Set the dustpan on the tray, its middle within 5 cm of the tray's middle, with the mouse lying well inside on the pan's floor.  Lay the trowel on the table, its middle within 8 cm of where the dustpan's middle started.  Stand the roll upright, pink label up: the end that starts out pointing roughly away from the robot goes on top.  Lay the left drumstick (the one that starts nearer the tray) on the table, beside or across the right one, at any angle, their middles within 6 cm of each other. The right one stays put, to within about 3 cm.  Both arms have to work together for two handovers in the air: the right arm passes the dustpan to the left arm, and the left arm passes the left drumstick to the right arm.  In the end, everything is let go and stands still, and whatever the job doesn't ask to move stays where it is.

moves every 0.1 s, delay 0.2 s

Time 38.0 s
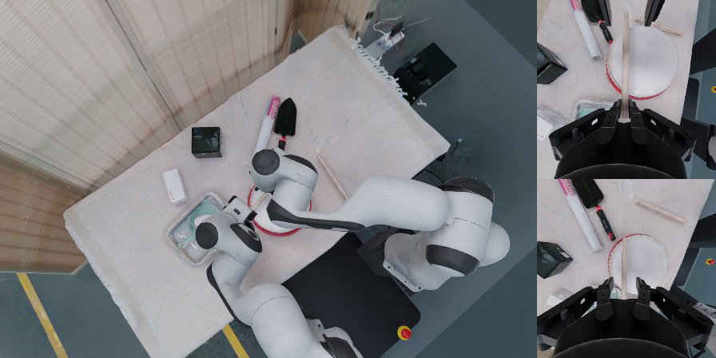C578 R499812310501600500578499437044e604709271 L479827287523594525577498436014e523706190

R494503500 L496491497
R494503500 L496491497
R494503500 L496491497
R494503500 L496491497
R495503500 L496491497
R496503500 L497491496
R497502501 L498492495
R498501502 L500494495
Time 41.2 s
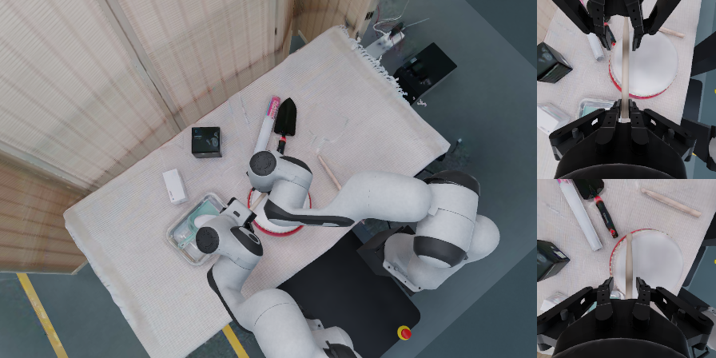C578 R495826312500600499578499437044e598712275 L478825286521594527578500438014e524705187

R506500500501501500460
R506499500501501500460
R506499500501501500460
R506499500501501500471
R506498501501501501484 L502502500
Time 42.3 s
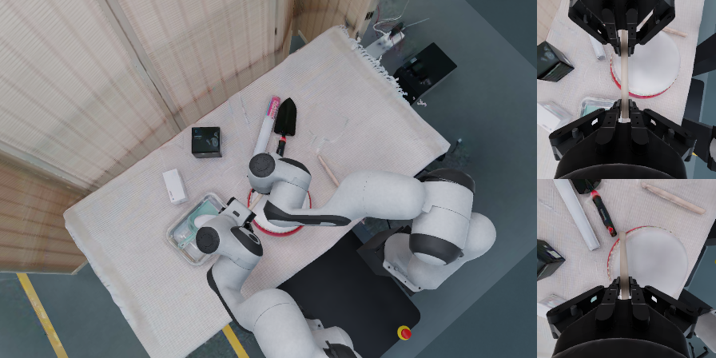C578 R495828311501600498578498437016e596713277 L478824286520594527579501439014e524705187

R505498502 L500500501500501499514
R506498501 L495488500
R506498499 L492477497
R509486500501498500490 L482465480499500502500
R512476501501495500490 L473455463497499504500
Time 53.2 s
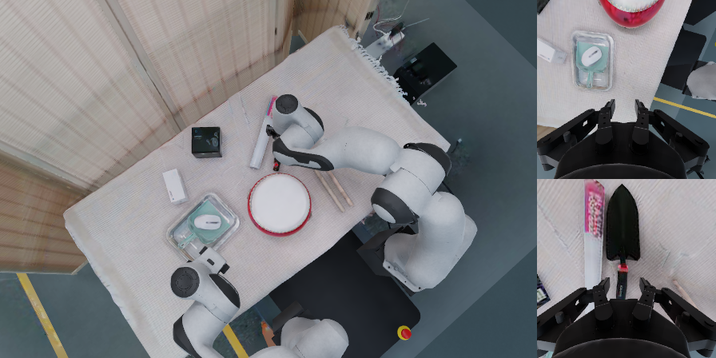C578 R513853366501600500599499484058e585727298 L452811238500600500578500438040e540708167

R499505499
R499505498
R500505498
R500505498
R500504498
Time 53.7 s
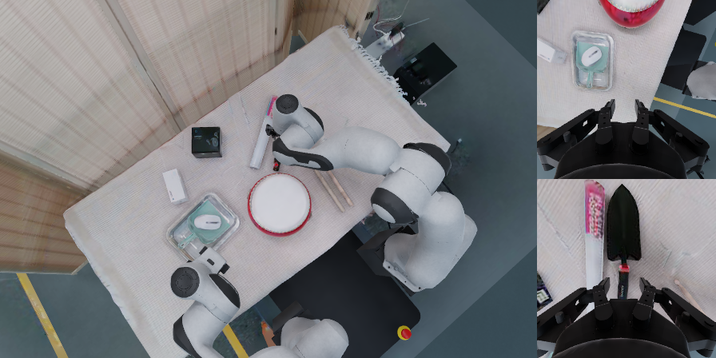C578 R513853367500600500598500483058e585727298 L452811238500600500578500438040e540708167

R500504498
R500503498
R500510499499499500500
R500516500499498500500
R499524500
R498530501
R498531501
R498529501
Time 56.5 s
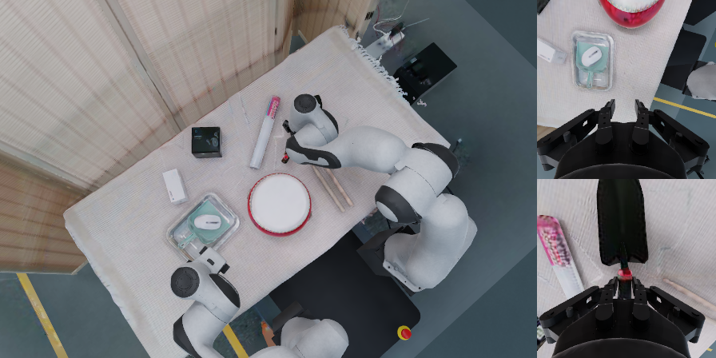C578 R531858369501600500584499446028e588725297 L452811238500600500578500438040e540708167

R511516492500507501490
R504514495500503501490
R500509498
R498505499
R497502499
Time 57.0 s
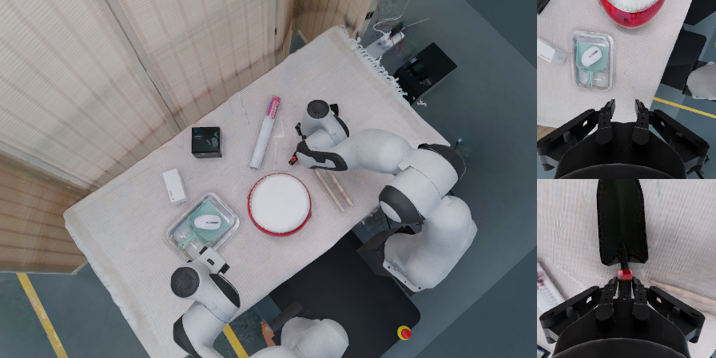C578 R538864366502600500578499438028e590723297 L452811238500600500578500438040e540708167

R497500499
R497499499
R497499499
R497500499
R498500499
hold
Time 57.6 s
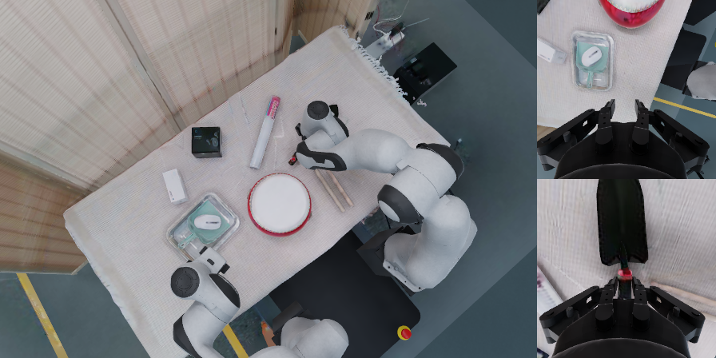C578 R538864366501600500578499438028e590724297 L452811238500600500578500438040e540708167

hold
hold
R500503500
R500506500
R500508500
R500511500
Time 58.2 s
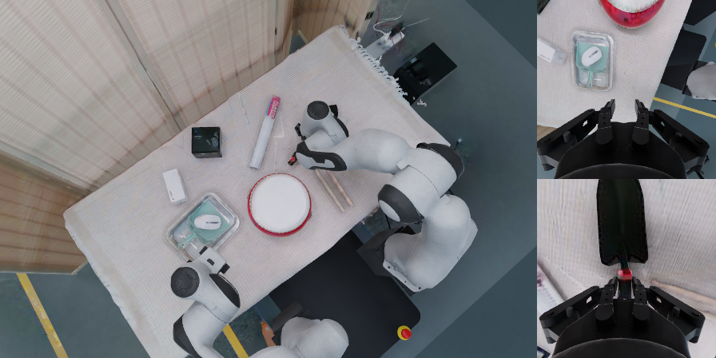C578 R537864366501600500578500437028e590724298 L452811238500600500578500438040e540708167

R500510500
R500509500
R499506500
R499504501
R499502501500500501518
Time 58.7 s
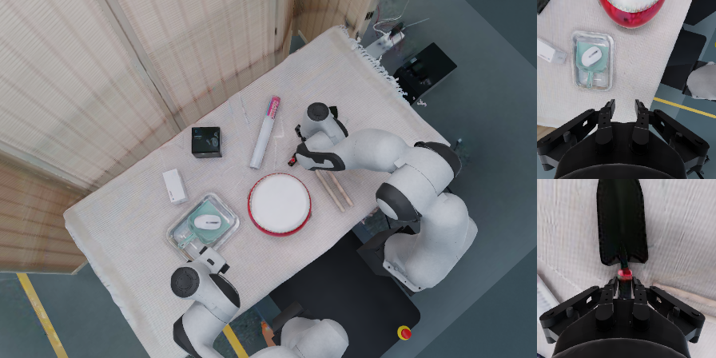C578 R538868366501600500578499437028e589725299 L452811238500600500578500438040e540708167

R499502501500500501518
R499502501500500500518
R500502500499499500514
R500489500
R500476500
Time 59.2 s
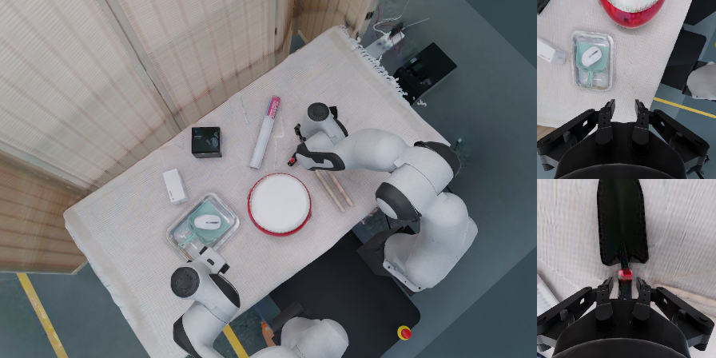C578 R537867366500600500577500437046e589725299 L452811238500600500578500438040e540708167

R483457508496494502500
R468440515492489504500
R451439523488484507505
R442445530486481508505
R441462532486480508510
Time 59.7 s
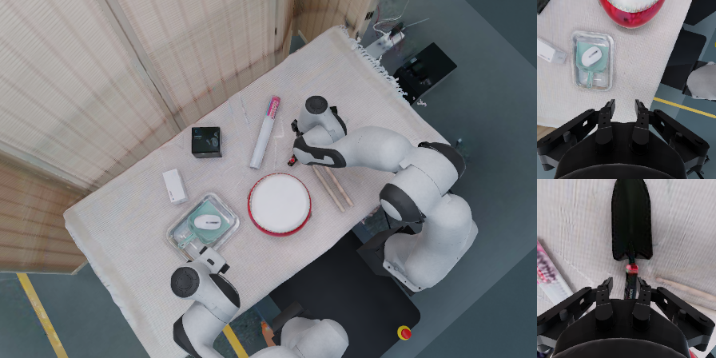C578 R530855369496600496581500442047e590725299 L452811238500600500578500438040e540708167

R442478533486481506505
R443495532486481505509
R444504532485482504500
R448519530486483504511
R452529529488485504507
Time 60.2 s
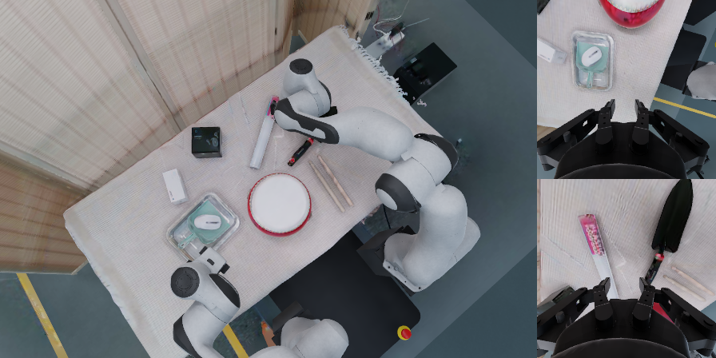C578 R510841378490597478592500460060e588733307 L452811238500600500578500438040e540708167

R467538522492489503513
R480541515495493502507
R491529508497495501507
R497514503497496500500
R499500502498497500500
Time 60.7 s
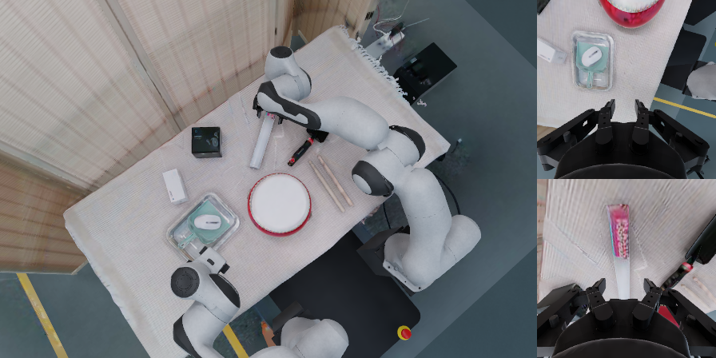C578 R498854385490594469595500469074e580753318 L452811238500600500578500438040e540708167

R499494501498497500500
R500494500498497500500
R501496499498497500500
R502499499498497500500
R502499499498497500500
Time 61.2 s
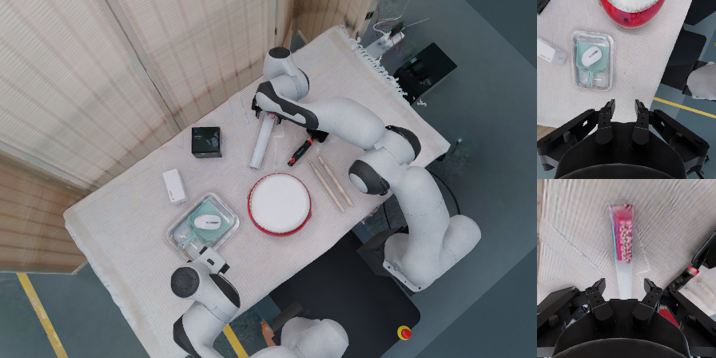C578 R497854386490594469595501470074e579756320 L452811238500600500578500438040e540708167

R502500499498497499500
R502500498498497499500
R502500498498497499500
R502500499498497500500
R502500499499497500500
R502500499499497500500
R502500499499497500500
R502500499499497500500
R502500499499497500500
R502500499
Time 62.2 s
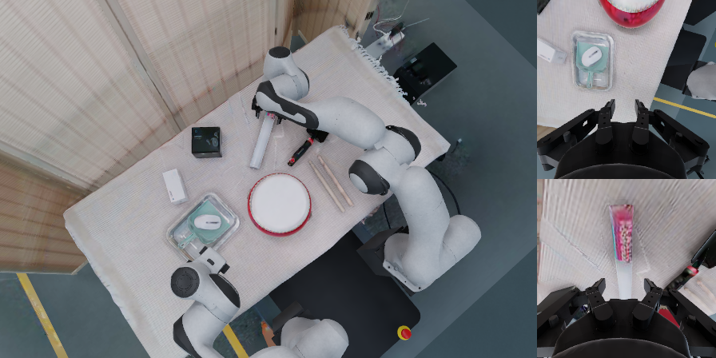C578 R498854386490594468595501470074e579756320 L452811238500600500578500438040e540708167

hold
hold
hold
hold
hold
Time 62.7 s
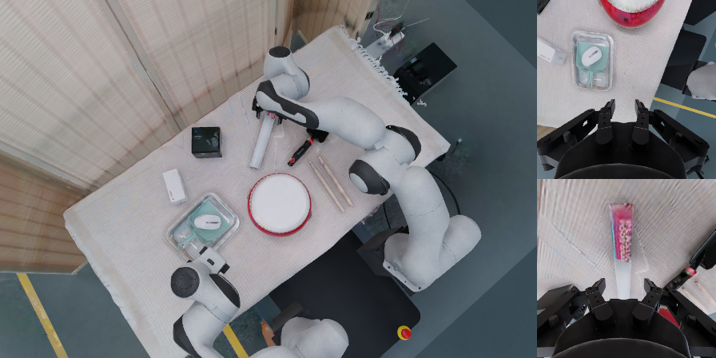C578 R498853385490594467596500472074e579756320 L452811238500600500578500438040e540708167

hold
hold
hold
hold
hold
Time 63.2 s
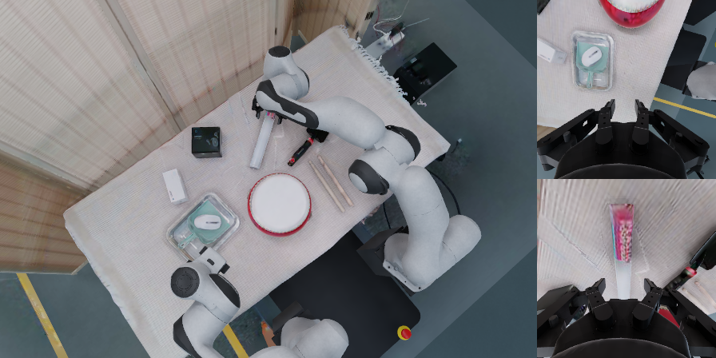C578 R498854385490594467596500472074e579757320 L452811238500600500578500438040e540708167

hold
R499506500
R497513500
R496522500
R496529501
R496531502
R495529503
R495523504
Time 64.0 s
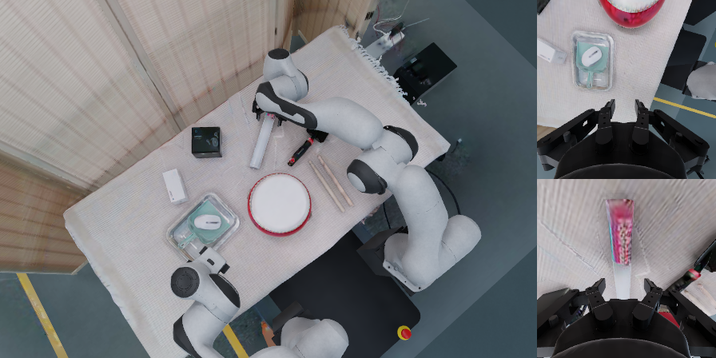C578 R498860385491593465596499472074e579760321 L452811238500600500578500438040e540708167

R495516504
R495511504
R495508504
R495505503502500501460
R495504503502500500460
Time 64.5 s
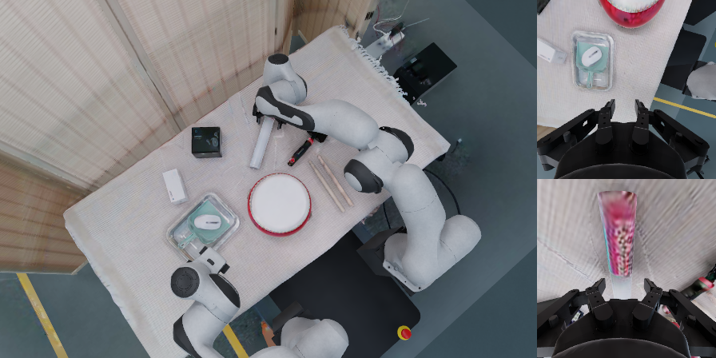C578 R498867385491593465596499472074e578764322 L452811238500600500578500438040e540708167

R496503503502500500460
R496503503502500500460
R497503502502500500460
R497503501502500500461
R497490501502500500461
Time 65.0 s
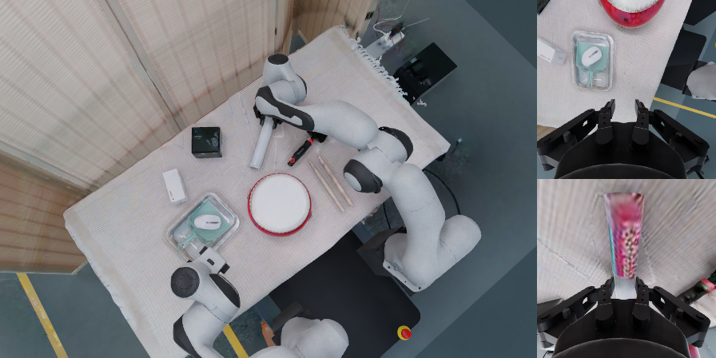C578 R498867385491593465596499472038e577765322 L452811238500600500578500438040e540708167

R497477501502500500461
R498456502512502497490
R500437501522505493490
R503430499532507488490
R509430493538509484490
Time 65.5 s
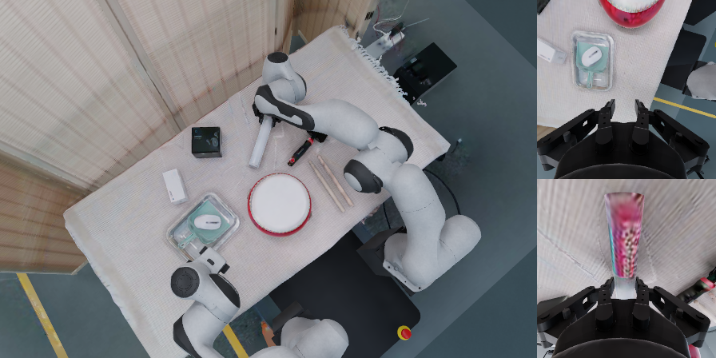C578 R495861388490595471596502471038e577760318 L452811238500600500578500438040e540708167

R514438488540509482490
R518447487541510482490
R521455490540510483490
R520459493540509484490
R519462496539509484490
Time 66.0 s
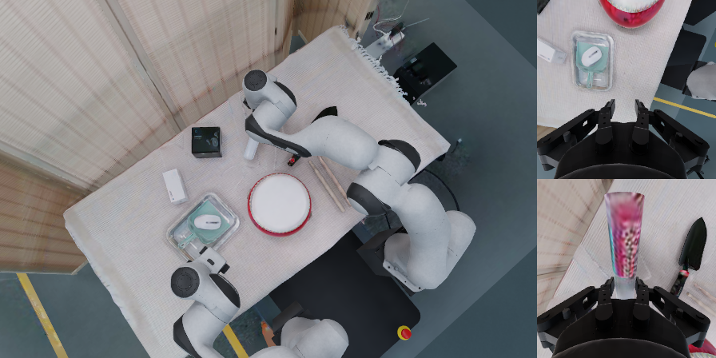C578 R493839388510597520592498462038e572742301 L452811238500600500578500438040e540708167

R516462498539508483490
R514463498538508482490
R514464499538508481490
R511468501537508481490
R508472504536508481490
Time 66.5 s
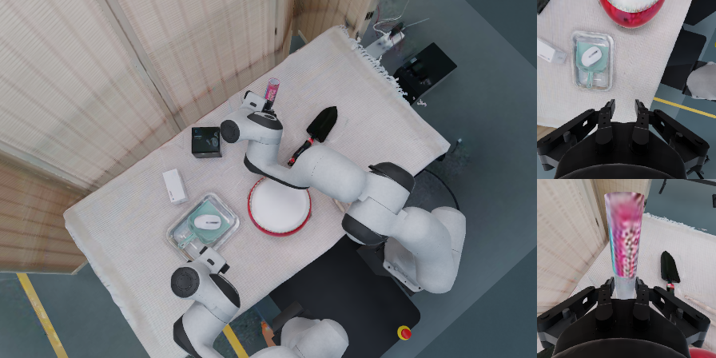C578 R497826386535573559587497452038e566738285 L452811238500600500578500438040e540708167

R504480507531506484490
R500485510527504486490
R499495511520502491490
R500500511514501494490
R500498510510500497490
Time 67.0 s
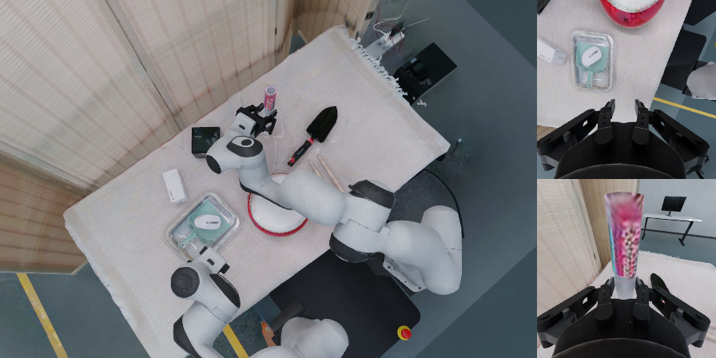C578 R499822385552542575583497444038e558746276 L452811238500600500578500438040e540708167

R501493509507500499490
R501488507506500499490
R501486506506500500490
R501487505505500500490
R502489505505499500490
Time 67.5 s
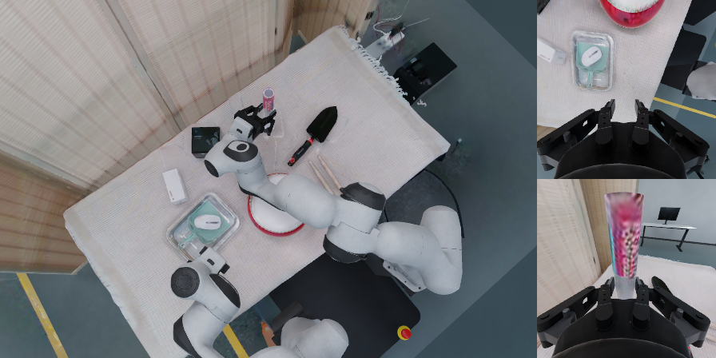C578 R498824386553538576582497443038e555751276 L452811238500600500578500438040e540708167

R502490505505499499490
R503490505505500499490
R503490505505499499490
R503491505505499499490
R502492505505499500490
R502494505505499500490
R502496505505499500490
R502495505505499500490
R502495505505499500490
R502494505504499500490
R502493505504499500490
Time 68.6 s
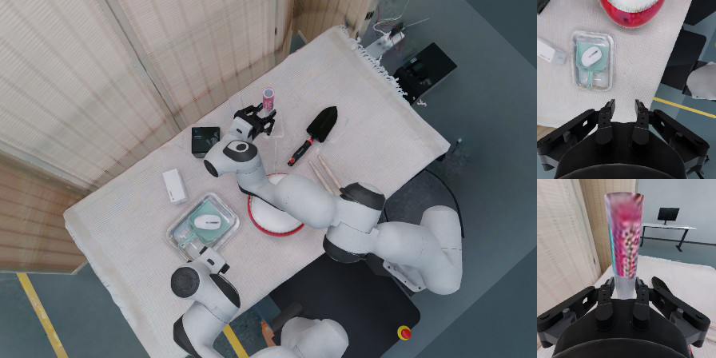C578 R498824386554537576582498443038e555751276 L452811238500600500578500438040e540708167

R501492505504499500490
R501492505504499500490
R501492505504499500490
R501492505504499500490
R501492503506499500490
R501493500507499500490
R501495497506499499490
R502497494506499499490
R503499495505500499490
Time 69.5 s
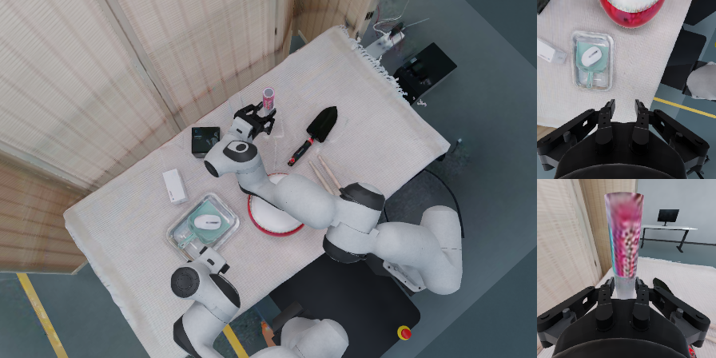C578 R498823387553535577582500443038e555751276 L452811238500600500578500438040e540708167

R505499497504500499490
R506499498
R506498500
R506497500502500499539
R506497499502500499539
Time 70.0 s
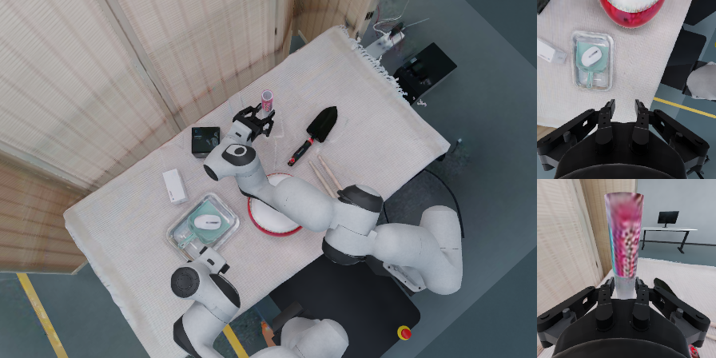C578 R497824385553533578583501444038e554752275 L452811238500600500578500438040e540708167

R505497499502500499539
R505498499502500499533
R505499498501500499521
R505499498501500499508
R498500488
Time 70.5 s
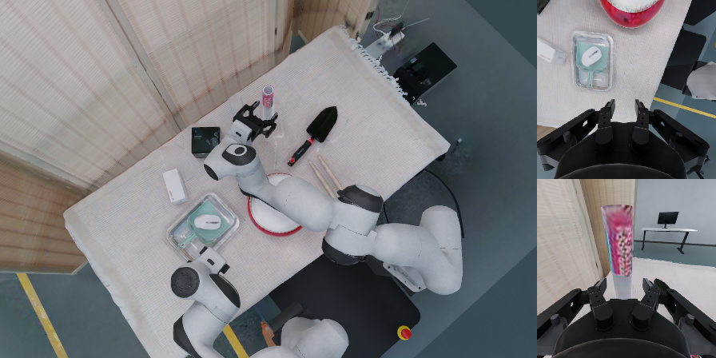C578 R497823386553532578583502444077e554752274 L452811238500600500578500438040e540708167

R491500477
R482494464
R474489455
R474487457
R478487463
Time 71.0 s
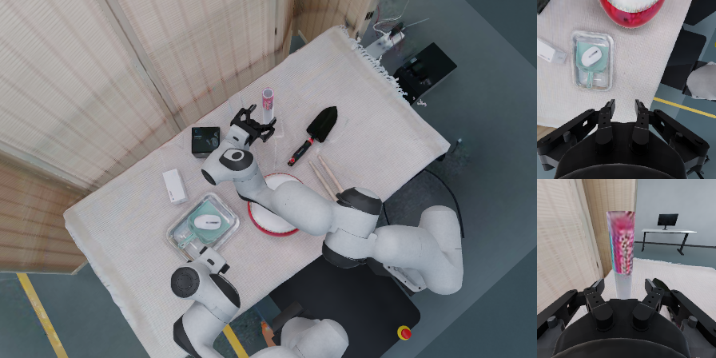C578 R494821379553530579583501444078e554752272 L452811238500600500578500438040e540708167

R489494478
R497500490498502501500
R503505497497502500500
R504507499497502500500
R504507499497502500500
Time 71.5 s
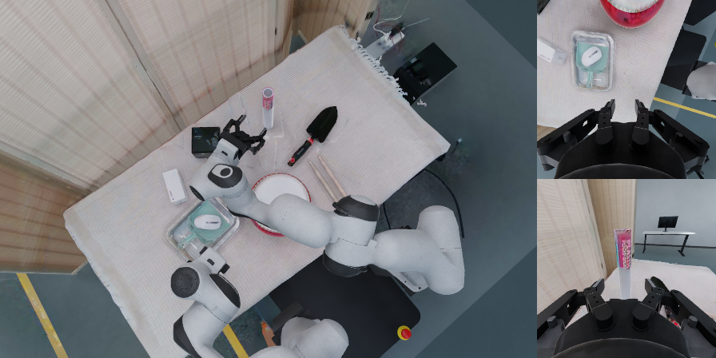C578 R487816370552529581584503445078e553753268 L452811238500600500578500438040e540708167

R504507499497502500500
R504506499497502500500
R504506499497502501500
R504506499497502501500
R503505500497502500500
R502505500
R502504499
R501504499
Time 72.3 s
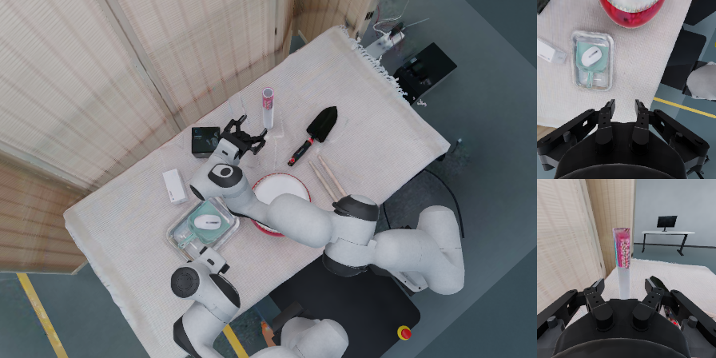C578 R488817370553529580583503444078e553753268 L452811238500600500578500438040e540708167

R501504499
R501504499
R501504499
R501504499
R501504499
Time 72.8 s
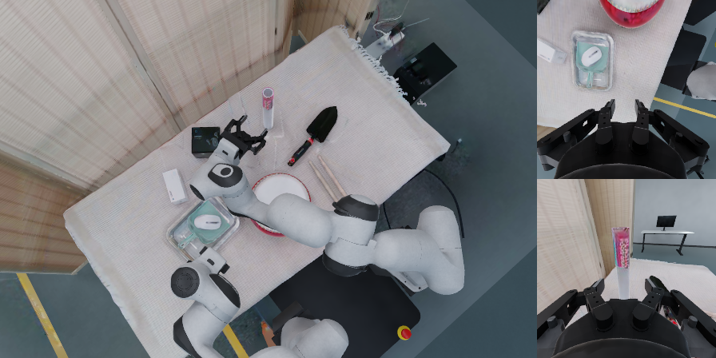C578 R488817370553530580583503444078e553753268 L452811238500600500578500438040e540708167

done
